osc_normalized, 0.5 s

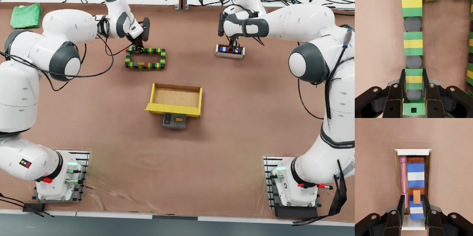R 660 -282 63, 0 0 -100, 99 -12 0, 30. L 655 208 28, -2 -20 -98, -100 4 1, 25. Camera -142 -15 1094, 35 1 -94, 2 -100 -1

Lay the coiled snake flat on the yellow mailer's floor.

[0.000, 0.000, 0.000, 0.000, 0.000, 0.000, 0.32, -0.170, -0.119, 0.186, 0.000, 0.000, 0.000, 1.00]
